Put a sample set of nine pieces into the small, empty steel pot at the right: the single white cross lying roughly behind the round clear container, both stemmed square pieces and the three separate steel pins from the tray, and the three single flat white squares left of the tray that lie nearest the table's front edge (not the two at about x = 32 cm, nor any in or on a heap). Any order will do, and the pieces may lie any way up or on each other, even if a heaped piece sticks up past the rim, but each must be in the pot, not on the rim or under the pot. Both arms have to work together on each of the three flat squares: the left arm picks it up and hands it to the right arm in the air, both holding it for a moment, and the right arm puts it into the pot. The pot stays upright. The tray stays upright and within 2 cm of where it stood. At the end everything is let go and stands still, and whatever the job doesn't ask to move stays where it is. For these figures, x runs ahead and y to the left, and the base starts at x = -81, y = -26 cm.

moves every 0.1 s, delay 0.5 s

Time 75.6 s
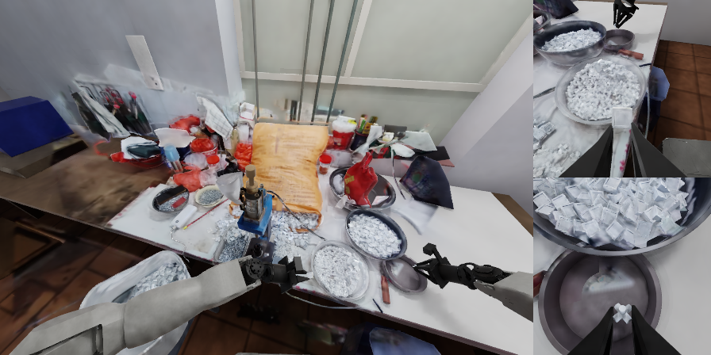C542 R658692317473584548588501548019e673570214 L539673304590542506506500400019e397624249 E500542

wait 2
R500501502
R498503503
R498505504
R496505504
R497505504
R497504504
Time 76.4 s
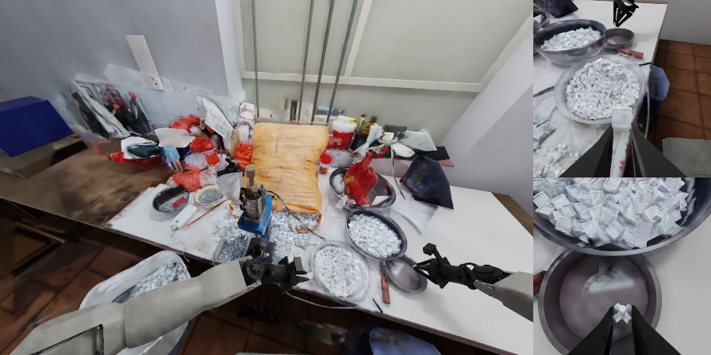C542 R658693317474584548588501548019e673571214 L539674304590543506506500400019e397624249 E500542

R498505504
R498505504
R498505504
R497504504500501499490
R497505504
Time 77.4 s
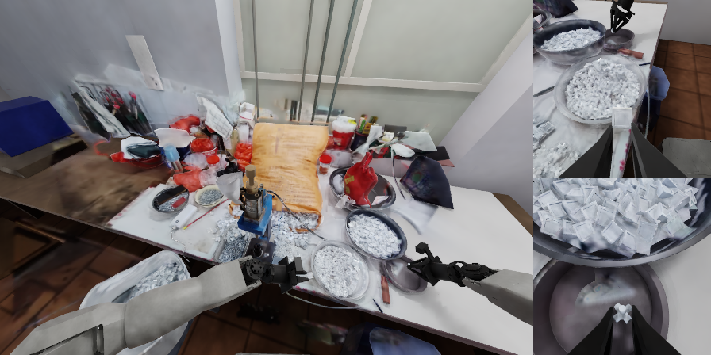C542 R656698321475584548588500547019e672576217 L539674304590543506506500400019e397624249 E500542

R500505500
R500506499
R499506499
R499506499
R500506499
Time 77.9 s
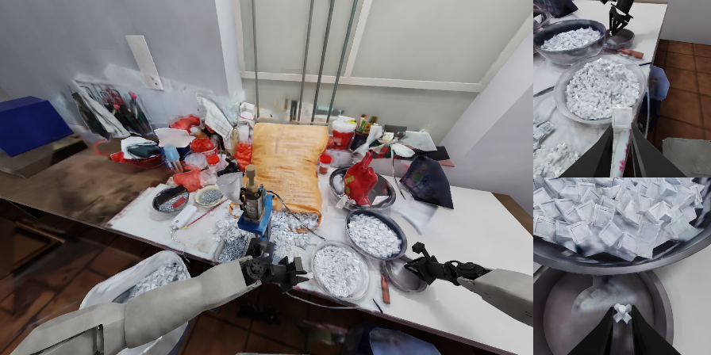C542 R656700322475584548589500546019e671579219 L539674304590543506506500400019e397624249 E500542

R500506498
R499506498
R499505497
R499503497
R500501497
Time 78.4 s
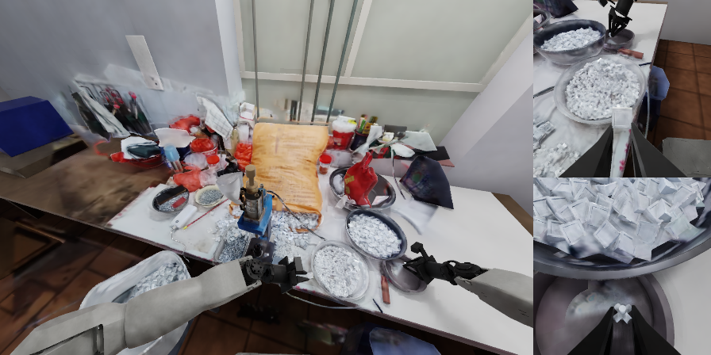C542 R656703324475584549589500546019e670580219 L539674304590543506506500400019e397624249 E500542

R500501497
R500501497
R500501497
R500500498
hold
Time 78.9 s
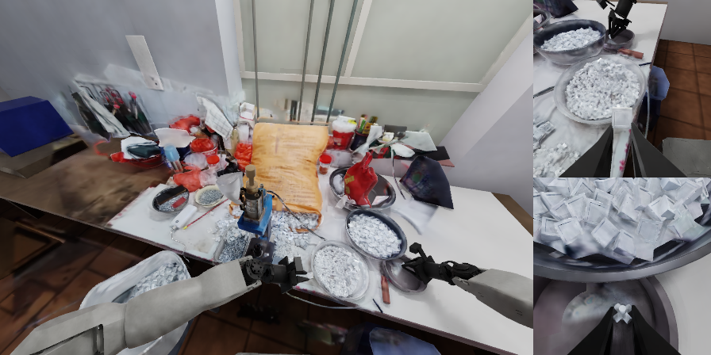C542 R656704324475584549589500546019e670582220 L539674304590543506506500400019e397624249 E500542

hold
hold
R500499500500500500519
R500499500500500500519
R500499500500500500517
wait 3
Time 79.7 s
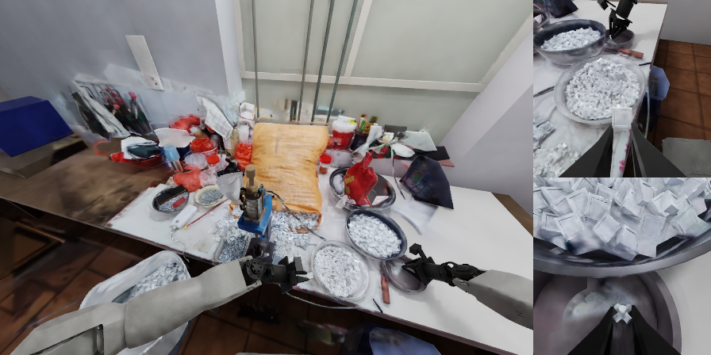C542 R655705323475584548589500547019e670582220 L539674304590543506506500400019e397624249 E500542

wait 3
R500488498
R500477497
R496462491501499501500
R495453487501498501500
R486462484502495501500
R478477481503494501500
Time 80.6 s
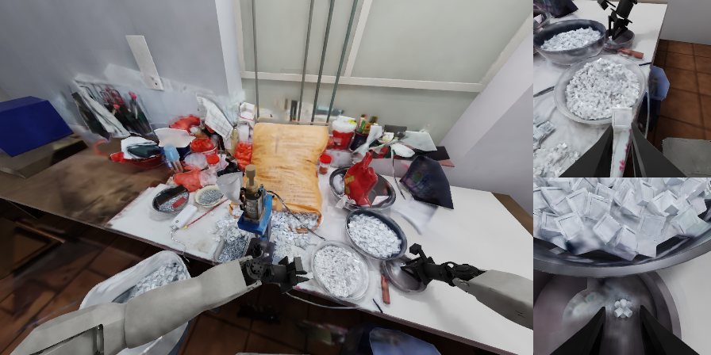C542 R655704323474584548588500547036e671579219 L539674304590543506506500400019e397624249 E500542

R472487479503493502500
R464492475502491504500
R466491478502491504500
R468489482503491503500
R467487485503490504500
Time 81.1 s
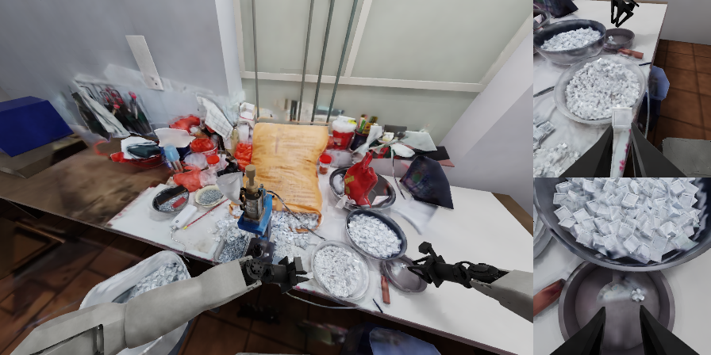C542 R651688317471582550586499552036e674568213 L539674304590543506506500400019e397624249 E500542

R465487487503489505500
R466488490503489506500
R466488493503488506500
R465488495503487506500
R470489498502490506500
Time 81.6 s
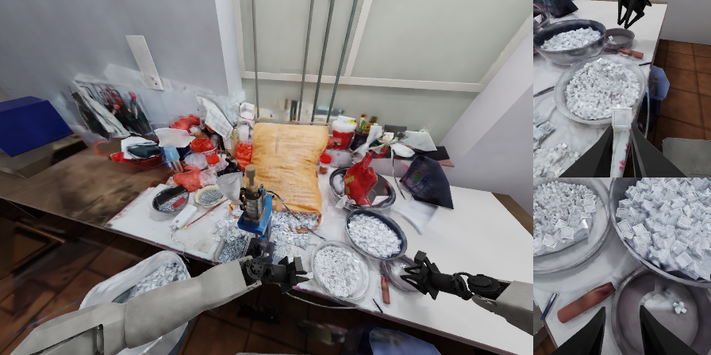C542 R633684307458577547576502565036e675563210 L539674304590543506506500400019e397624249 E500542

R468488501503490507500
R465486503504487507500
R471486505503490506500
R469485506503490506500
R466485503503487507500
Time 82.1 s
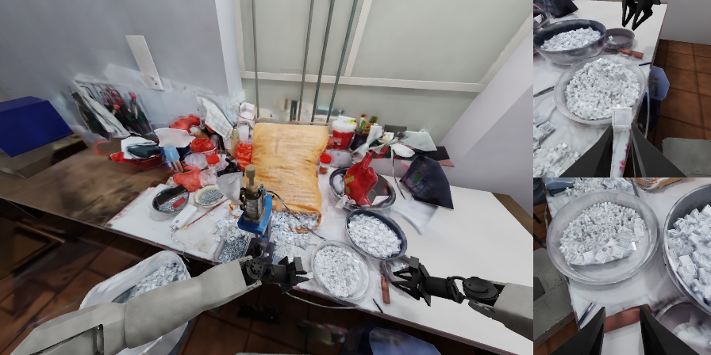C542 R617680302442571539561506579036e675563210 L539674304590543506506500400019e397624249 E500542

R472487503503490506500
R469486505504490506500
R466485503504488507500
R471486504503490506500
R470486506503490506500
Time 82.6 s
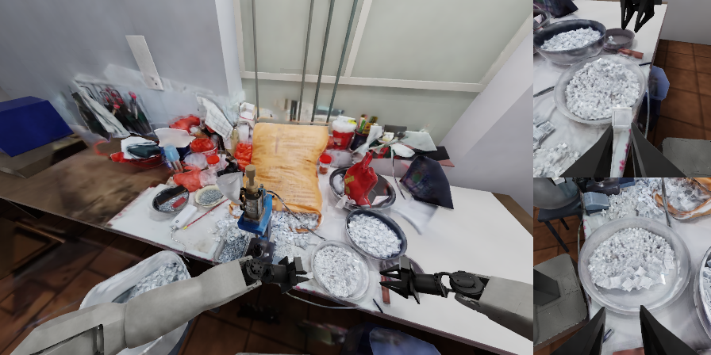C542 R603675302428563528542508590036e674568213 L539674304590543506506500400019e397624249 E500542

R466486503504487507500e493521508
R471487504504490506500e493520507
R467491501503491506500
R463500490500489506500
R461496496501489506500
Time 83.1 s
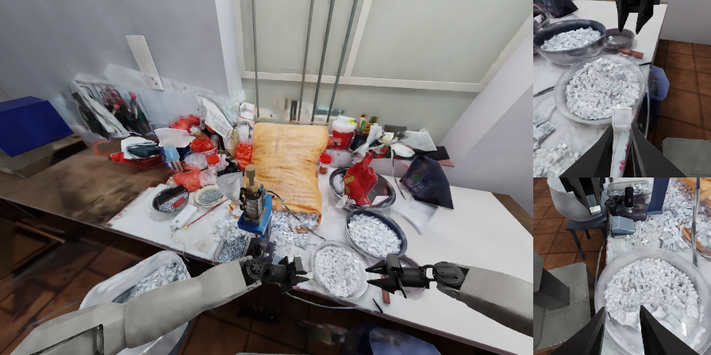C542 R589671302418554517525508597036e672574217 L539674304590543506506500400019e397624249 E500542

R460495502502491506500
R461497503503493505500
R461498503502493504500
R474498501501496503500
R478500502501498502500
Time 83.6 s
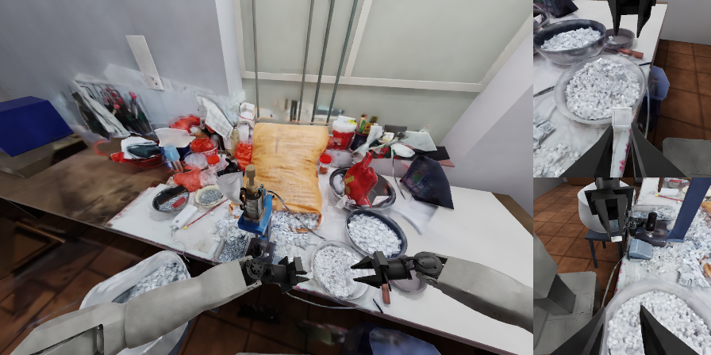C542 R573667302411545503505505600036e669584221 L539674304590543506506500400019e397624249 E500542

R480503501
R479504501501499501500
R479502501
R483501501500499501500
R491500503
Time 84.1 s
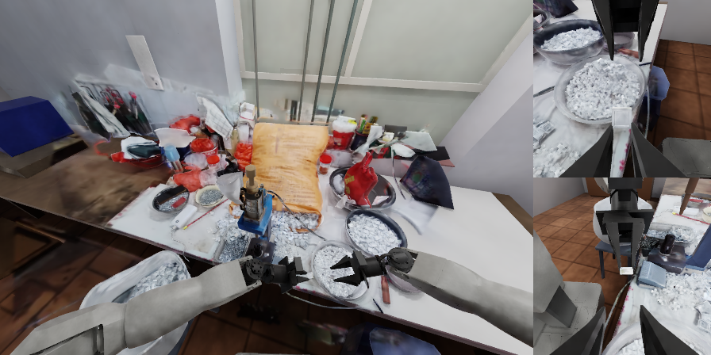C542 R558667302408539495495502600036e663594227 L539674304590543506506500400019e397624249 E500542

R493500503
R494500503
R493501502
R492501502e495508499
R492501502e495508499
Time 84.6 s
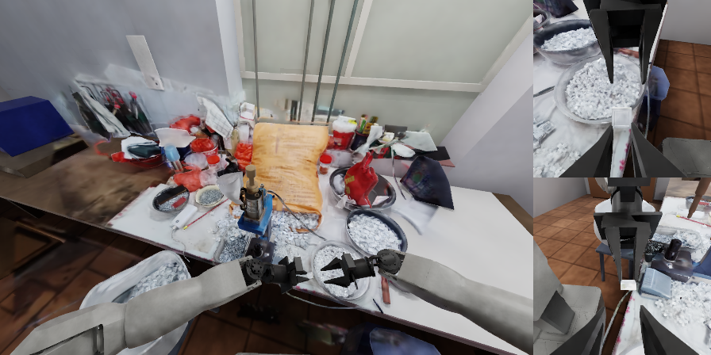C542 R550669301408538493493502600036e661599229 L539674304590543506506500400019e397624249 E500542

R492501500
R495503498
R498501500
hold
hold
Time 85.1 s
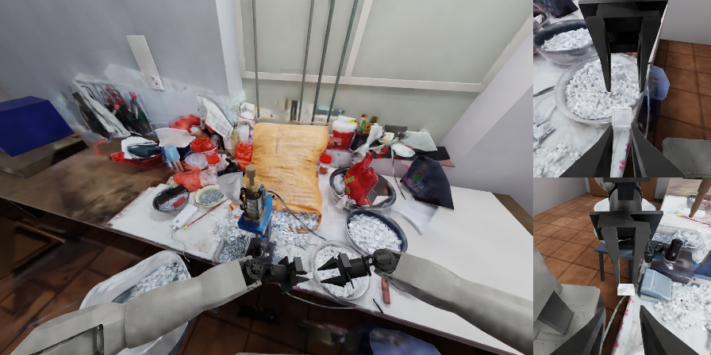C542 R547669303408539494494500600036e659601230 L539674304590543506506500400019e397624249 E500542

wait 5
R495499500
R492500500501500500500
R490500500
R493500499
R493500499
R493501499
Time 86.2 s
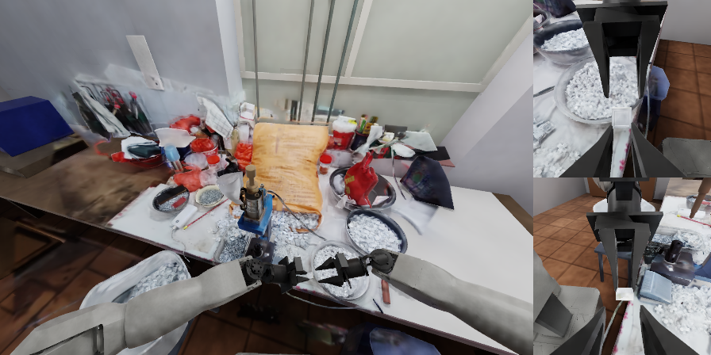C542 R546670303408539494494502600036e658603230 L539674304590543506506500400019e397624249 E500542

R492501499
R492501498
R496501499
hold
hold
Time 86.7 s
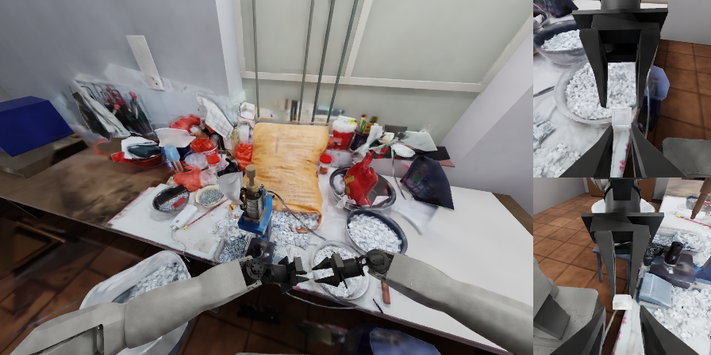C542 R543671303408539494494501600036e657604231 L539674304590543506506500400019e397624249 E500542

hold
hold
R500499499500499500465
R500499499500499500465
R500499500500500500479
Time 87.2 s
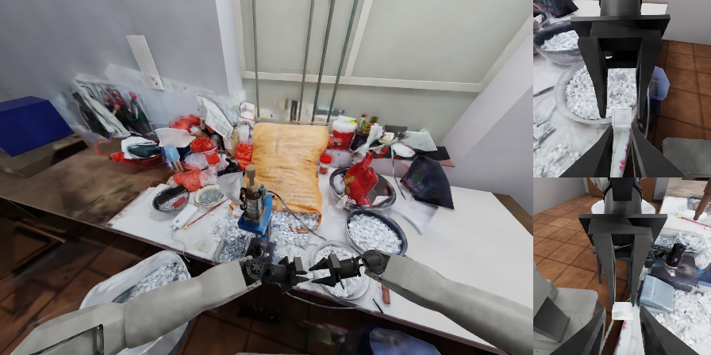C542 R541672303408539494494501600036e656606231 L539674304590543506506500400019e397624249 E500542

R500499500500500500483
R500499500500500500483
R500498500500500500483
hold
hold
hold
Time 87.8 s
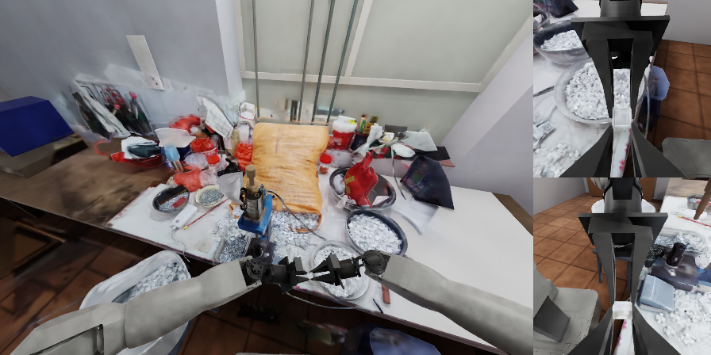C542 R541672303408539494494501600019e656606231 L539674304590543506506500400019e397624249 E500542

hold
hold
hold
hold
hold
L500499500500501499518
L500499500500500499518
L499499500500500500516
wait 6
R510495501 L490494499
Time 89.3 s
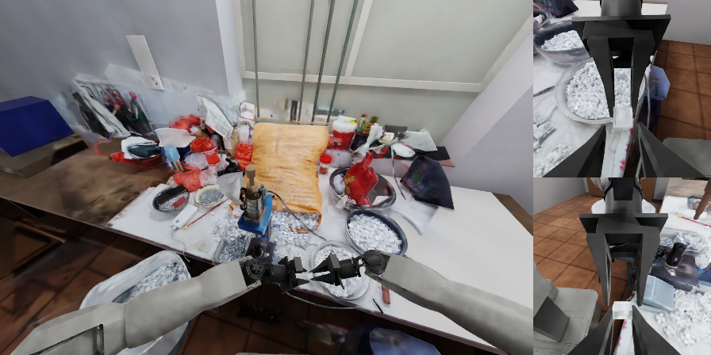C542 R541672303408539494494501600019e657605231 L539674304590542506506500400035e396623248 E500542

R520491501 L480489499
R530491502500502499490 L468489498
R537491504500504497490 L460490502500498502500
R535493503500504497490 L461492501500498503500
R534498501499507496490 L461495501499498504500
R534504499498509495490 L461498502499498504500
R535506497497510495490 L460499504499497505500
R524505497498507497490 L473500502499498504500
R524504499498507496490 L473499502499498503500e488488488
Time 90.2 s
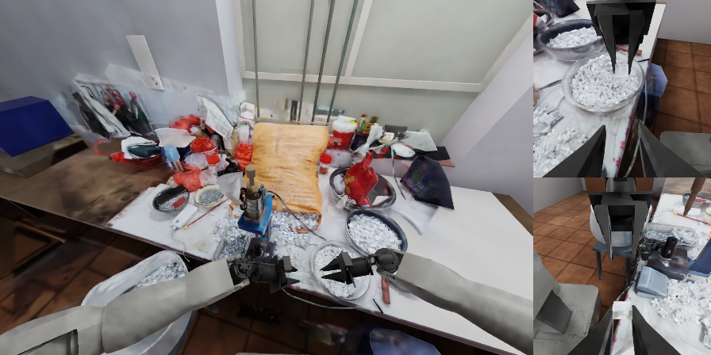C542 R553669304409542497497501600019e661598228 L526670303590544506506500400035e388617245 E500542

R527504500498509495490 L469499502499498504500e486485486
R532505500497511495490 L463500501499498505500
R525505499498507496490 L470503500499498504500
R525505499498507496490 L471501503499498504500
R527505501498509495490 L468500502499498504500
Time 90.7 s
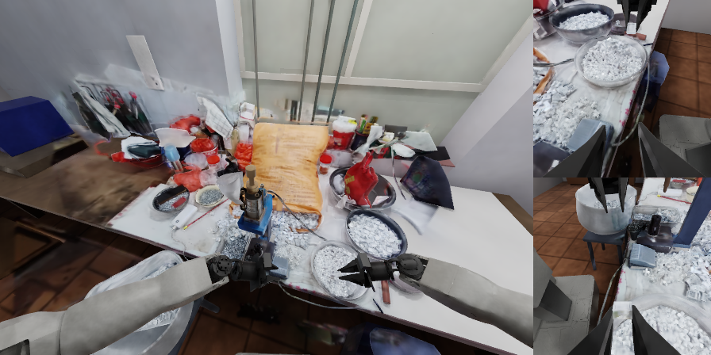C542 R567671304413548508511504599019e667588222 L511669305587549508509500400035e378607241 E500542

R533507499498511494490 L463499504499497505500
R525505498498507496490 L470499504500497504500
R524504498498507496490 L471500503500498504500
R527505500498509495490 L469500502499498504500
R532507499498511495490 L463499503499498504500
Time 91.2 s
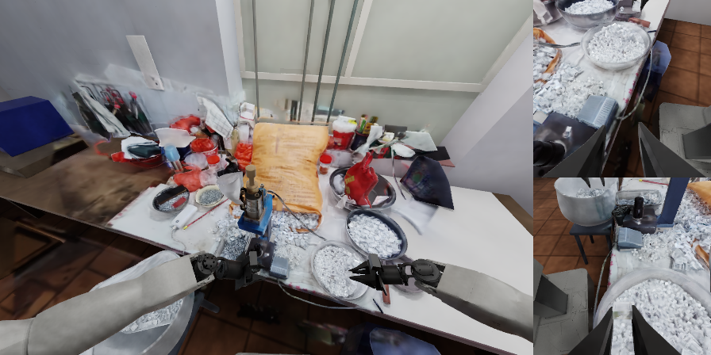C542 R579673304418554519526506596019e670581218 L497670306583555509512499401035e372600236 E500542

R524505497498507496490 L471499504500498503500
R524506497498507496490 L472500506500498504500
R529506499497509495490 L469501506499498505500
R534508498497511494490 L462500508499497505500
R526506498498507496490 L470500508500497504500
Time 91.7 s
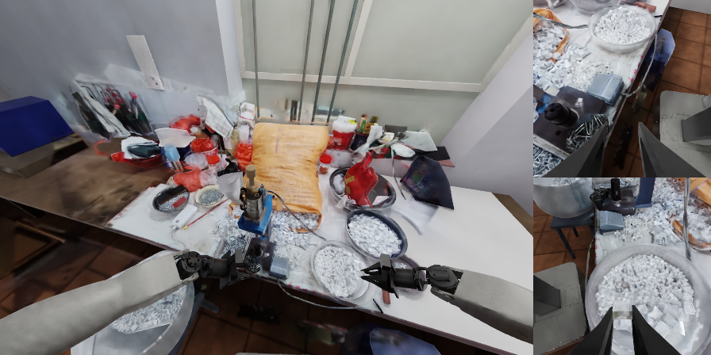C542 R592675305426560530541505591019e672574214 L482670308579561512516499401035e367592233 E500542

R525505499498507496490 L471502513499498505500
R529506499498509495490 L471503515499499506500
R534508498497511494490 L468503520500499507500
R524506497498507496490 L476502516500499505500e500500498
R524506501498507496490 L478503518499499505500e502504501
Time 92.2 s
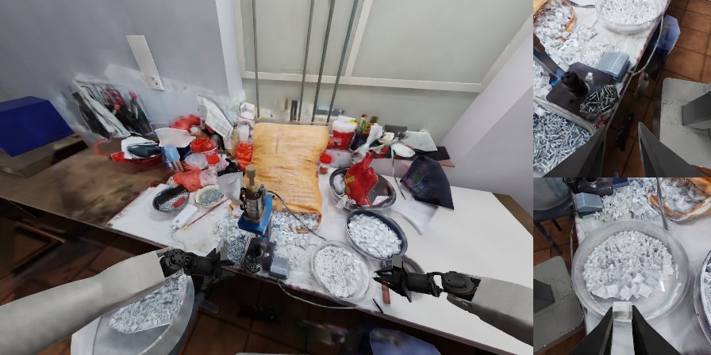C542 R605678304436567537554505584019e674568211 L467671311573567514520499402035e364585230 E500542

R527507503498509496490 L478509520499499506500
R532509504497511495490 L476515522498500507500
R522507501497507496490 L486506518499500504500
R521507504497507496490 L489504523500500504500
R525509508497509496490 L488506528499501506500
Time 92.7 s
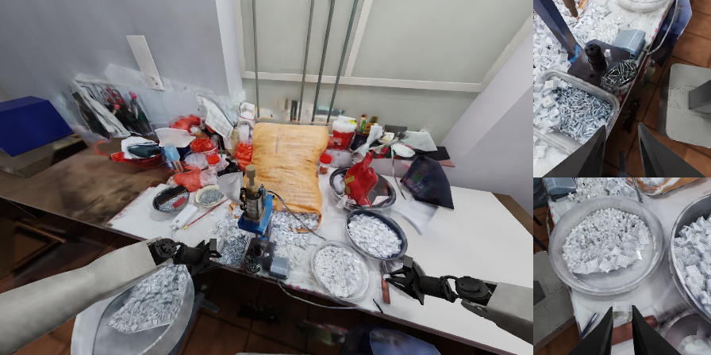C542 R617681305446572543565503576019e675564210 L455671320568572515520501402035e363584231 E500542

R530511512497511495490 L485510537499501507500
R520507508498507497490 L492504526500500504500
R513506510498506498490 L494504525500500504500
R516506515498508498490 L491508527499502505500
R521509519498510497490 L486512536499501507500
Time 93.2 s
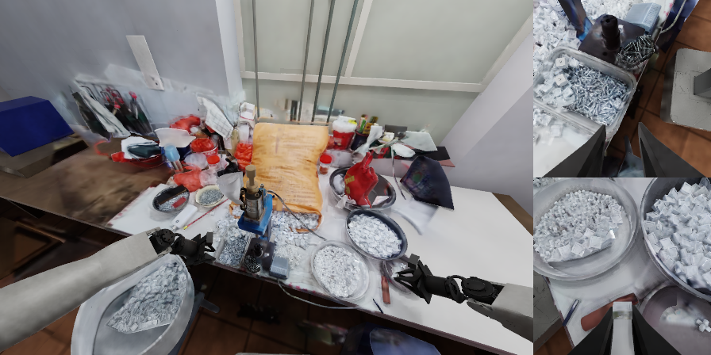C542 R629685306458578546576503565019e675564210 L446678328559580511519499402035e366587235 E500542

R514505514499506498490 L496504528501500504500
R508503510499504499490 L497506525500501504500
R507503510499504499490 L494513525499502505500
R509503512499505498490 L487520532499501506500
R506501510500503499490 L497509524
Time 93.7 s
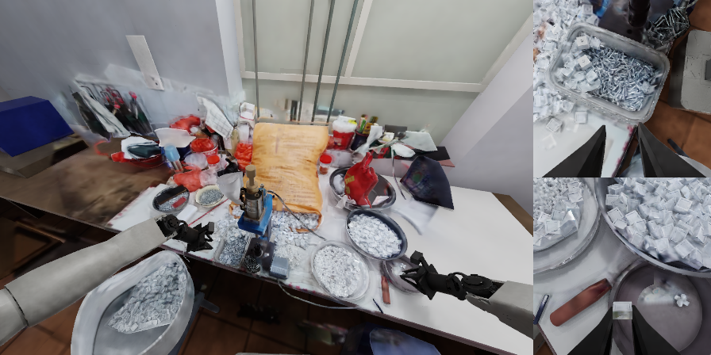C542 R640690311469583547585502553019e674567211 L439682342551585508517499402035e371594244 E500542

R502499505e499505498 L502511516500501501500
R501498503e499504497 L501517509
R501502497 L495522508500500502500e514514507
R500509488 L499519505e512513505
R499508490 L502516503499500501500
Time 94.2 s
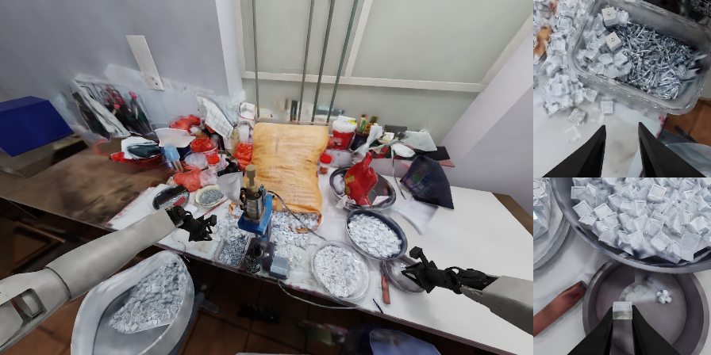C542 R644693314474584547588501548019e673570212 L436688354545589507516499401035e378599253 E500542

R500497503 L502508502
R501493508 L502505502
R501497502 L500505502
L500507502
L501508501
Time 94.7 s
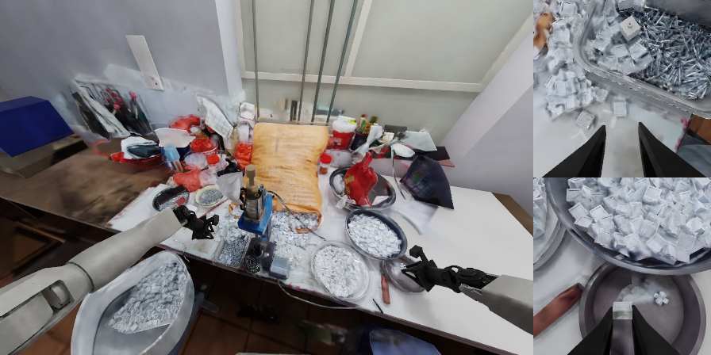C542 R643694313473585546588502548019e673572212 L435697357543590506516499401035e383604257 E500542

L502508500
L502508500
L501505500
L501503500
hold
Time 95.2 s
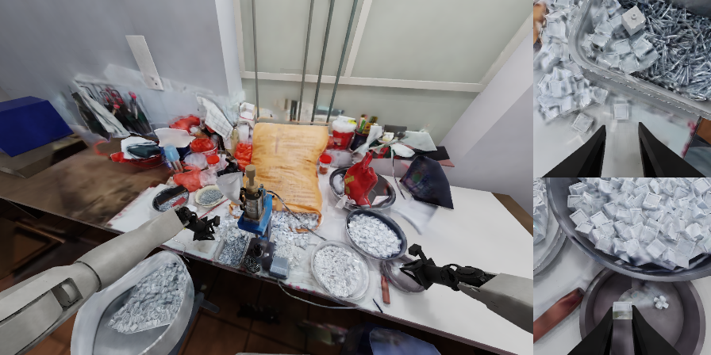C542 R643692316473584548588501548019e673572212 L434699358542590506516499401035e385606258 E500542

hold
hold
R501502500 L501502499
R501505500 L502505498501499500500
R501505500 L501505498
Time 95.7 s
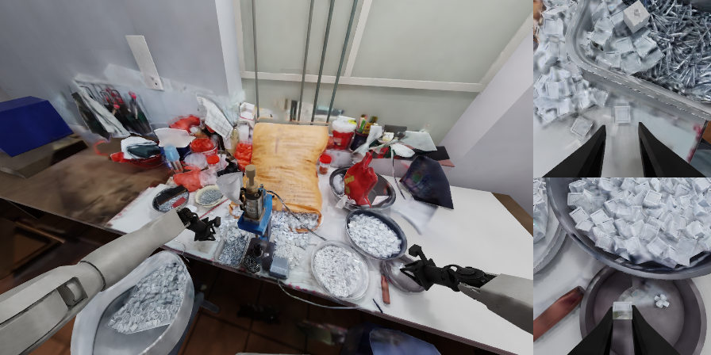C542 R643692316473584548588501548019e673572212 L435701358542590506516499401035e386607258 E500542

R500506499 L502505497500498500500
R499507499 L502504498
R500506499 L502503499
R499506499 L502504499
R498507499 L501504500
R499506499 L501503500
R498506499 L501504500
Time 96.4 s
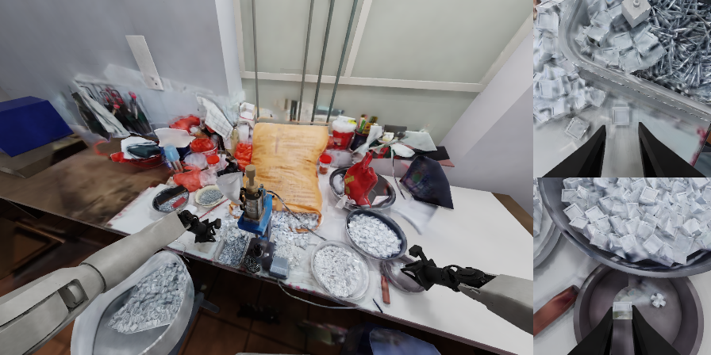C542 R645694316474584548588500548019e673573212 L435704358542590508517501402035e387608258 E500542

R498507499 L501505500
R499506499 L500504500
R498506499 L501503499
R499507499 L501502499
R499506500
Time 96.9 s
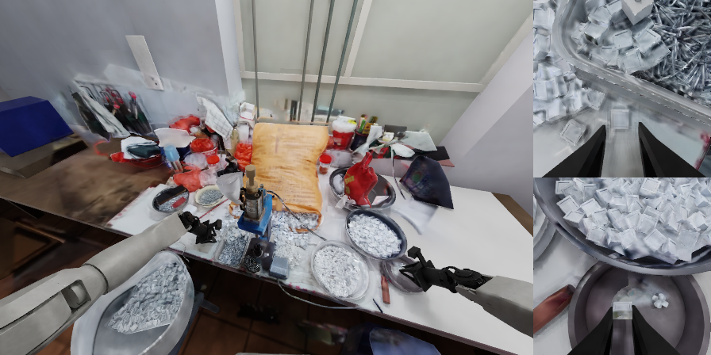C542 R645697316474584548588500548019e672576212 L435706358542590508518501402035e387609258 E500542

R498505499 L500501499
R498505499 L500502500
R499505500 L500502500
R499506499 L500502500
R498506499 L501502499
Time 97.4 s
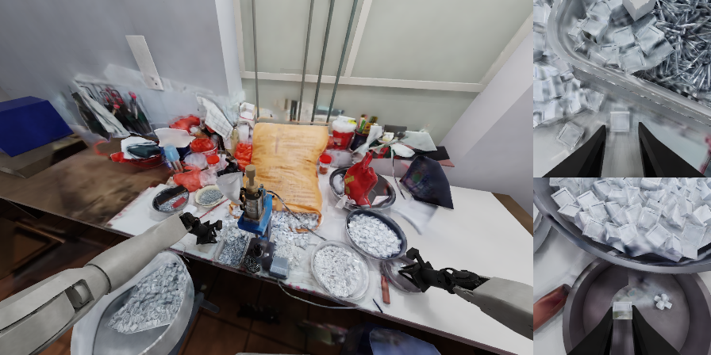C542 R645700316474584548588500547019e671578213 L435707358542590508518500402035e388609258 E500542

R498505499 L501502500
R500500500 L500500500
R500500500
hold
hold
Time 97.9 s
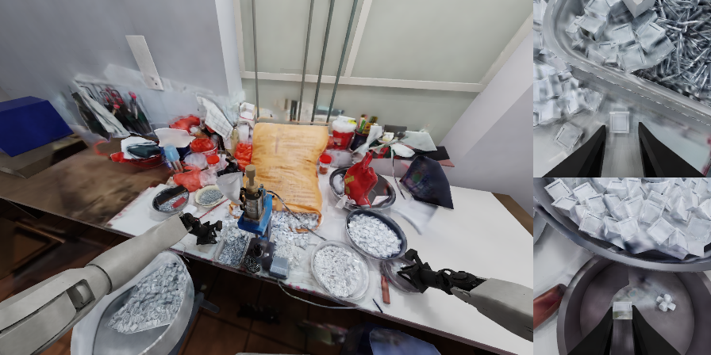C542 R645702316474584548588500547019e671580213 L435708358542590508518500402035e389610258 E500542

hold
hold
R499499500500500500519 L500500500500500500465
R499499500500500500519 L500500500500500500465
R499499500500500500517 L501500497499501500479
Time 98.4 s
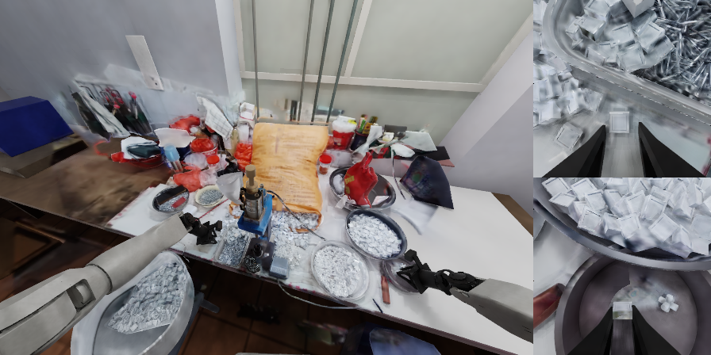C542 R645703316474584548588500548019e671580213 L435708358542590508518500402035e389610258 E500542

L501500497499501500482
L501500497499501500482
L501500498499500500482
hold
hold
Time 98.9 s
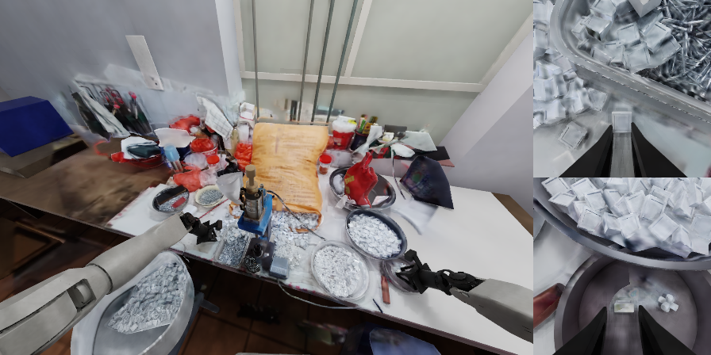C542 R645703316474584548588500548036e671581213 L435708359542590509518502402019e389610258 E500542

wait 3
R500490501
R500481501
R500470500 L500492499
R505464500 L500484499
R506467502 L498474500
R504473502 L495465507
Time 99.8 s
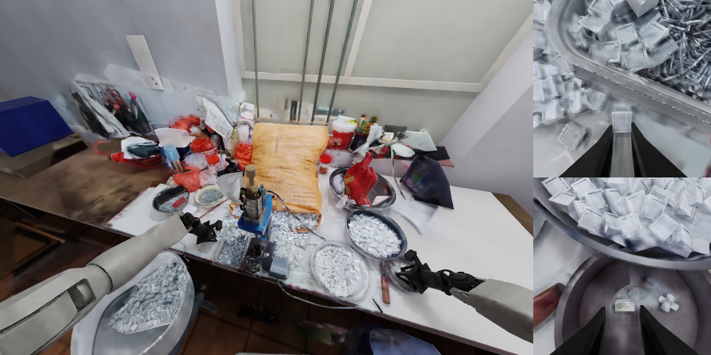C542 R644703316473584548588501548036e671579213 L435708358542590509518501402019e388610258 E500542

R503486500 L491471508503499500490
R500493501 L491477511504499500490
R500497502 L494482510503499500490
R499497502 L496483508
R500497501 L496486508
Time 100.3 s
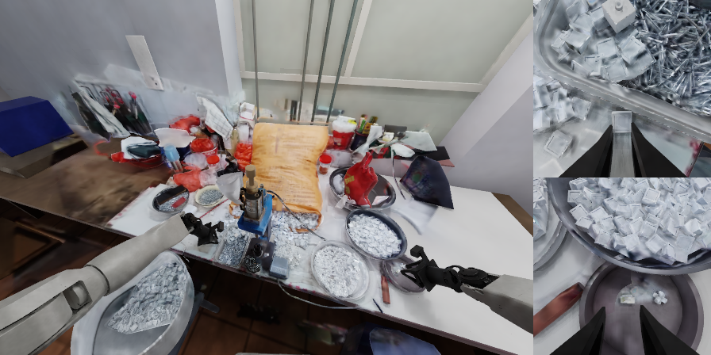C542 R645690315474584547588500548036e673571211 L438704354542591504516497401019e387608257 E500542

R500498501 L495489508
R500498501 L495491508
R499498501 L495491509
R500498501 L495490509
L495491509
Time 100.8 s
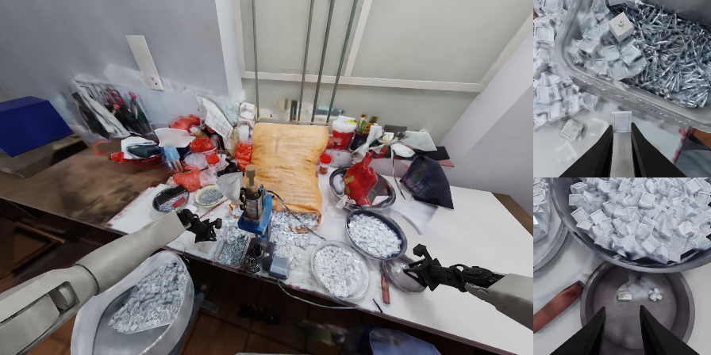C542 R645689315474584547588501548036e674568211 L437699355542590505516498401019e384606256 E500542

L496492507
L498495504
L499498501
hold
hold
R493497493502497501500 L504494491500500497490
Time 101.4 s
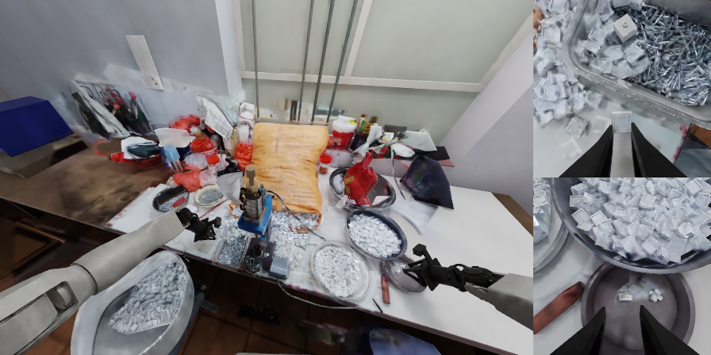C542 R645689315474584547588501548036e674568211 L436697356542590507517500401019e383605256 E500542

R485494486503493502500 L508489481501500495490
R477492480504490503500 L509485471501500493490
R477495475502489503500 L507488464500500493490
R477495476502489504500 L507489464500500493490
R475493482503489504500 L509487465501500493490
R475492485503489504500 L510485466501500493490
R473492486503488505500 L510485464501500493490
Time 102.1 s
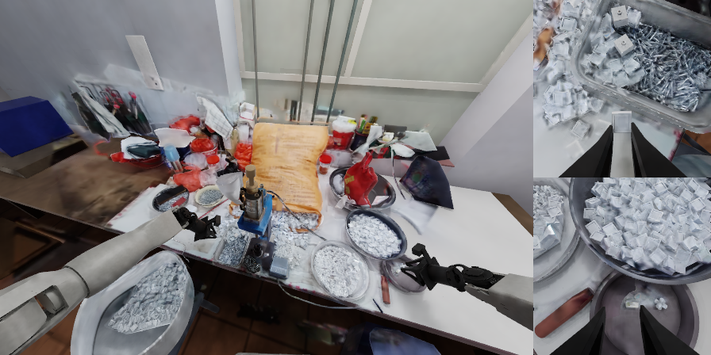C542 R639685314468581550584500554036e674566210 L439692352548587509518501402019e380603252 E500542

R483496489501492503500 L505492476500500496490
R482496491501493503500 L507492476500501495490
R477494493501491504500 L511488474501500493490
R470491493502488506500 L517483467502501491490
R481494496502492504500 L507492474500501496490
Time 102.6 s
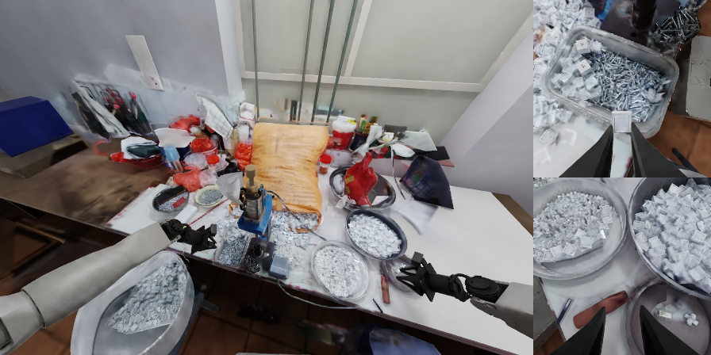C542 R626681307453575547572502569036e675562209 L445685337559580511518500402019e371596240 E500542

R480494498502493504500 L510494478500500496490
R475491500502491505500 L518491479501500494490
R468488500503488506500 L527486472501501492490
R478492501502492504500 L516493479500501496490
R479493500502493504500 L517496484500501497490e500503492
